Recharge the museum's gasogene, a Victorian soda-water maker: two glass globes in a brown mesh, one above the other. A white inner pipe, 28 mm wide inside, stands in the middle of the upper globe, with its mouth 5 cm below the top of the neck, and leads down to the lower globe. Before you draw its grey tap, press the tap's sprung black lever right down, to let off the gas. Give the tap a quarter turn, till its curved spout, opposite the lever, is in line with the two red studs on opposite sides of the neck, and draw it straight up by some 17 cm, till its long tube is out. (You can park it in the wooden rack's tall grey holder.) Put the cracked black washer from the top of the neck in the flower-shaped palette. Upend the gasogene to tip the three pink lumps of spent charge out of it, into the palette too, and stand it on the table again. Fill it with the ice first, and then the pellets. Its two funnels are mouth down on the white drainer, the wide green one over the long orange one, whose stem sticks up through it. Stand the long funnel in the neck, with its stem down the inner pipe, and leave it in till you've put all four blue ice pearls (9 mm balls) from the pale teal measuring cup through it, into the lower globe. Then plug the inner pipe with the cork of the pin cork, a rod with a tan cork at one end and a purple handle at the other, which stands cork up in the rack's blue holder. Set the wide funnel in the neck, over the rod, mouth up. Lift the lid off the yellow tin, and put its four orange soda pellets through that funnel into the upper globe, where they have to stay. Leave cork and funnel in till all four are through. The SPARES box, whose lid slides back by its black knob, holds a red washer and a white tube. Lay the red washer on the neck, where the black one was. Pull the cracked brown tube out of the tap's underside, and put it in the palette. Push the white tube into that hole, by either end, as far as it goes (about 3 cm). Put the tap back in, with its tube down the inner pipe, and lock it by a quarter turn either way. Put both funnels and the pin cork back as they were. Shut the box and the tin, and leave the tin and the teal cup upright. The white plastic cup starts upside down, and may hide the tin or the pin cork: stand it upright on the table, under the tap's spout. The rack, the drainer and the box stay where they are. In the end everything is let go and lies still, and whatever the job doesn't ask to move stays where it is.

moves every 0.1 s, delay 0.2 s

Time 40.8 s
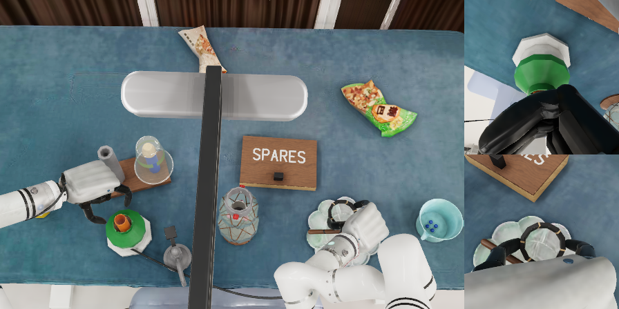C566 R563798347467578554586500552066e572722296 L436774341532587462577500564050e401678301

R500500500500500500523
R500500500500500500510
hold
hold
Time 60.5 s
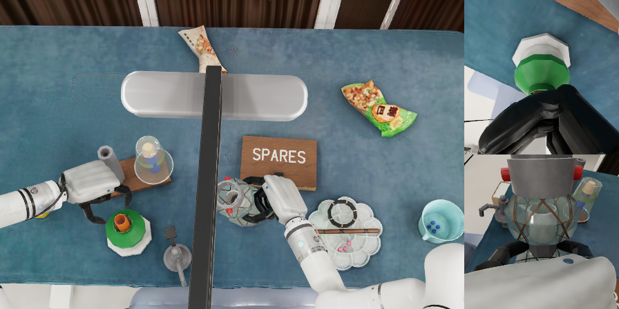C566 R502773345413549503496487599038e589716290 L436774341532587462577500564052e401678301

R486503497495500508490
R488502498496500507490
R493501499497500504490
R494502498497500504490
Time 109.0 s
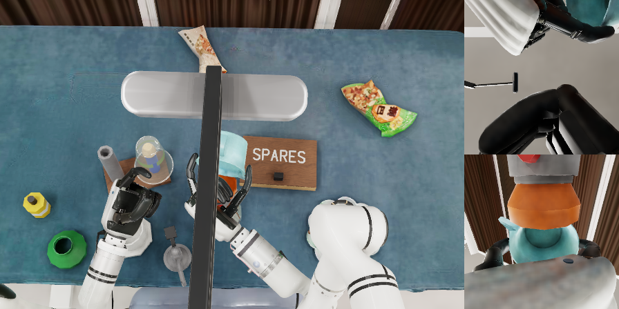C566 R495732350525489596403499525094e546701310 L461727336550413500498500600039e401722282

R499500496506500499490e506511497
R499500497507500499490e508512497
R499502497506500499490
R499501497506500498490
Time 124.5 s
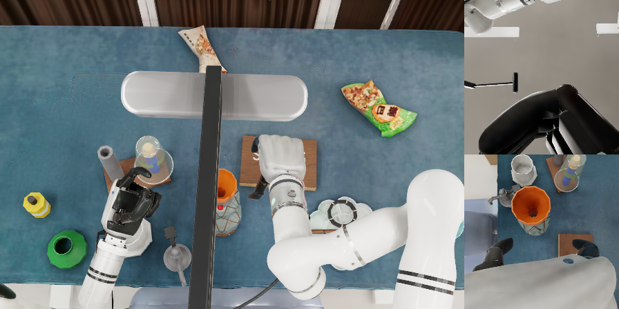C566 R509740348455589504505498600088e567669309 L461727336550413500498500600040e401722282

R484498495499497503500
R487499496499498502500
R489500496499498502500
R491500496
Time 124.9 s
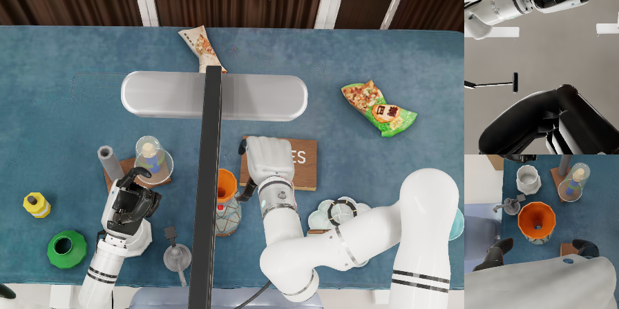C566 R503739347453588502502499600088e564669309 L461727336550413500498500600040e401722282

R492499497
R493499498500499501500
R494500498
R493500498500498502500
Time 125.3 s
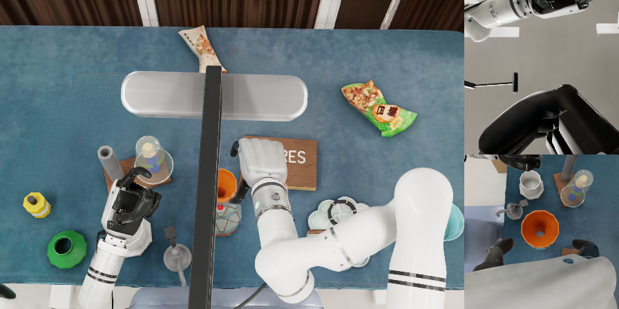C566 R500739346451587500500500600088e562669310 L461727336550413500498500600040e401722282

R495499498
R498500498
hold
hold
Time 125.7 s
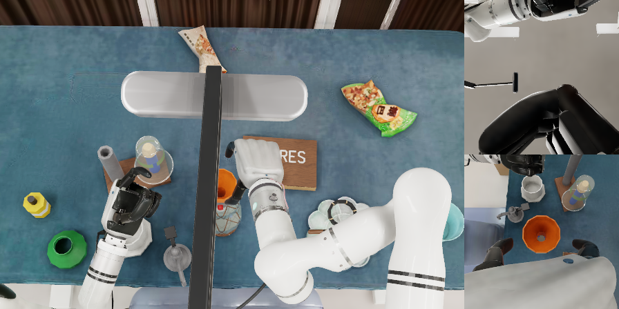C566 R498739345450586500498499600088e562670310 L461727336550413500498500600040e401722282

hold
R496506499
R493511499499500499500
R493512500
R495508500
R497507500
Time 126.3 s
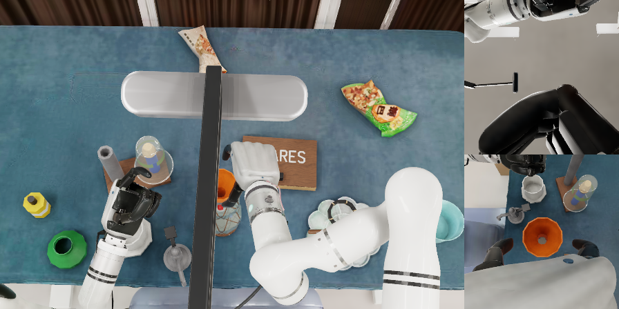C566 R496741345450586499498500600088e560672310 L461727336550413500498500600040e401722282

R497506501
R497506501
R497505500
R497506500
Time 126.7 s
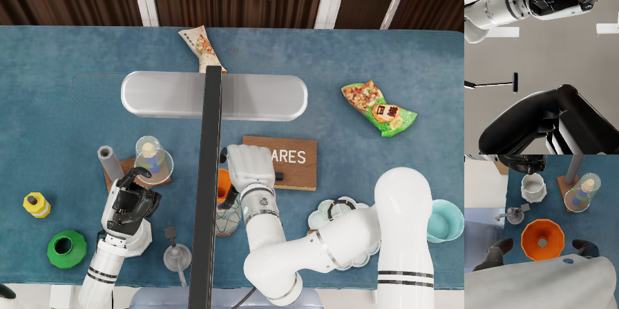C566 R494744345450587499498501600088e558674311 L461727336550413500498500600040e401722282

R497505501
R498503501500500500465
R499501501500500500465
R500501500500500500491
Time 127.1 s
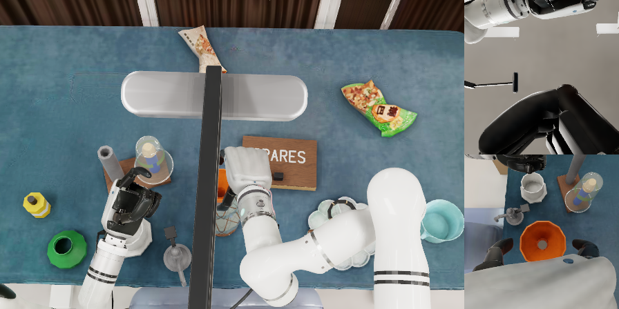C566 R493746345450587499498500600077e556675311 L461727336550413500498500600040e401722282

R500501500500500500491
R500500500500500500491
hold
hold
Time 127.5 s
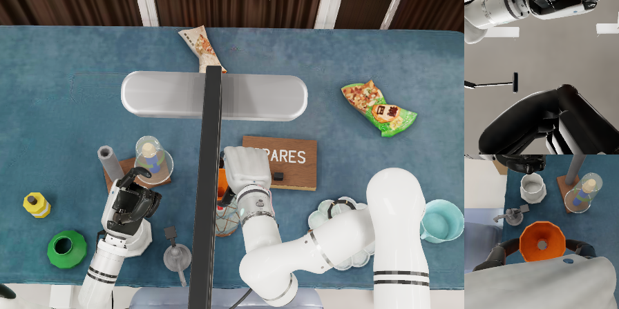C566 R493746345450587499498500600066e556675311 L461727336550413500498500600040e401722282

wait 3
R500493500
R500485500
R500480500
R500480500
R499474500
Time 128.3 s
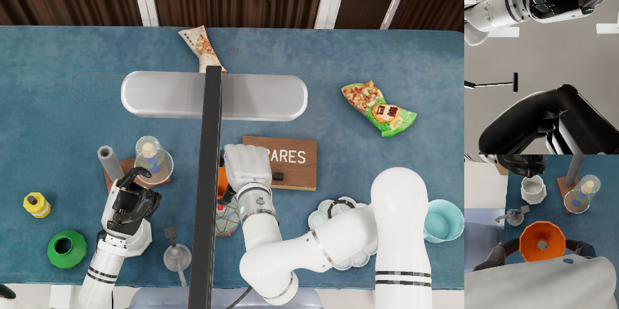C566 R493743345450587499498501600066e557673311 L461727336550413500498500600040e401722282

R499467500
R499463500
R499463500
R498474501500500506490
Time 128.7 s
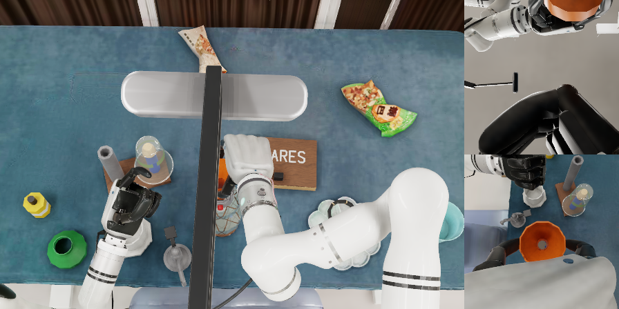C566 R493732345451587499498501600066e559665309 L461727336550413500498500600041e401722282

R497486502500499511490
R497496504499498514490
R493496507500498517490
R493497508500499518490
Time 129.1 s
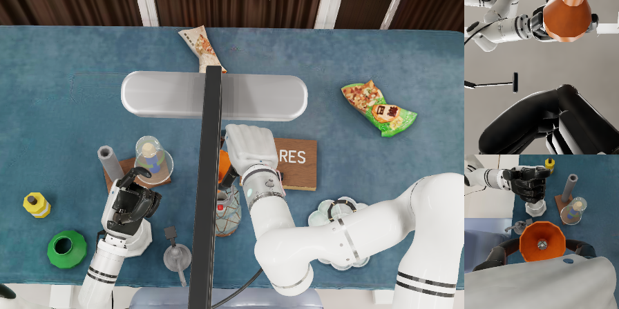C566 R492723345442581498497501600065e566662306 L461727336550413500498500600041e401722282

R491497507499498518490
R491497506499498518490
R492495506499498519490
R495494505499498519490
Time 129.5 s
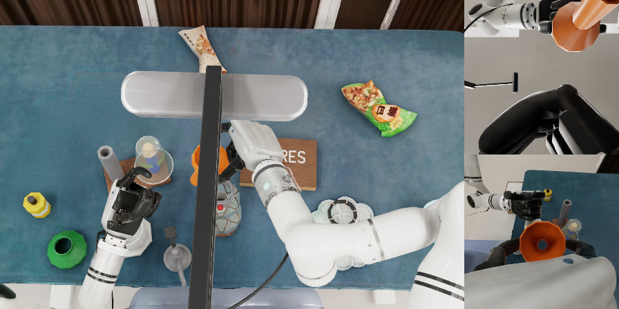C566 R489722348423563496495501600065e577671305 L461727336550413500498500600041e401722282

R497493504499499518490
R498492502499500518490
R499491500499500518490
R501492498499499519490
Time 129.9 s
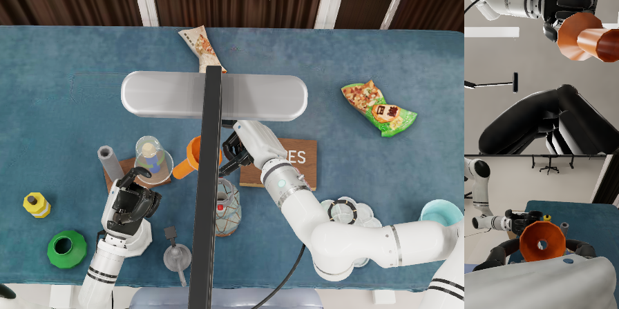C566 R487720350409540494494501600065e588683301 L461727336550413500498500600041e401722282

R502492496499499519490
R504493495499501518490
R504493493499501518490
R503495490499501518490
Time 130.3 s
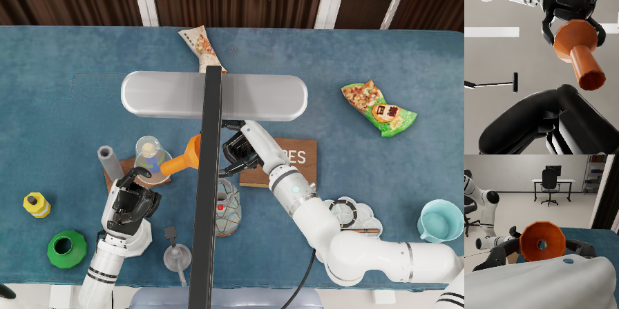C566 R488717349401514493493501600065e595699293 L461727336550413500498500600041e401722282

R503498489499501518490
R502501488499501519490
R501503487500502518490
R500505486500502517490
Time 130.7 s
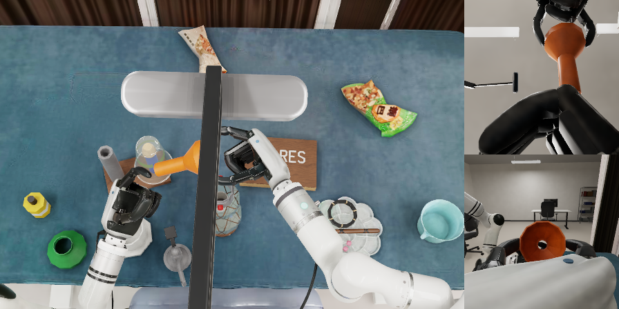C566 R489715345401487494494500600065e596717280 L461727336550413500498500600041e401722282

R499505488499501514490
R499505491500501510490e484523467
R499504493500501508490
R498505494500501506490
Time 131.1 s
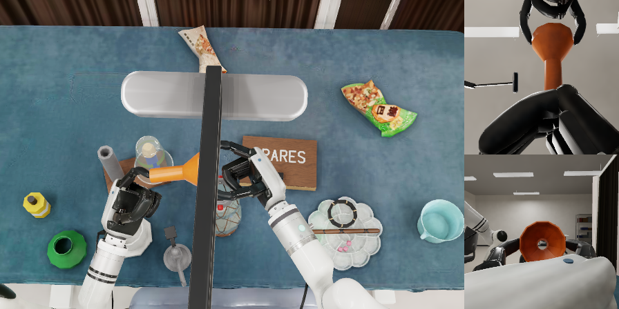C566 R488717340407464497496500600065e589735262 L461727336550413500498500600041e401722282

R498504494500501506490
R499504494501501505490e492506488
R499504495501501505490e497502495
R498505495501501503490
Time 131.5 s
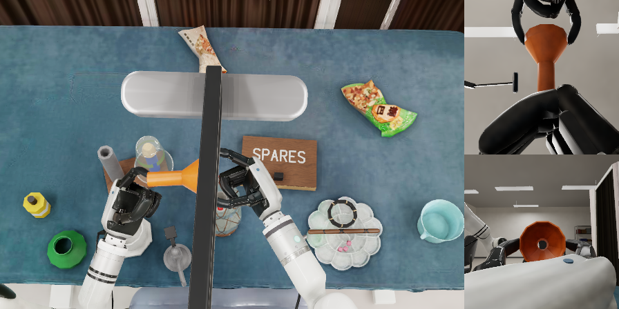C566 R488718337411454498497501600065e583740252 L461727336550413500498500600041e401722282

R499503497
hold
Re504498507
Re504498507
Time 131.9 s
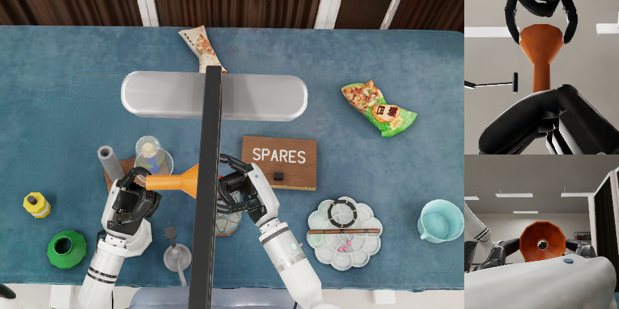C566 R487719336414450499498500600065e581741251 L461727336550413500498500600041e401722282

hold
hold
hold
hold
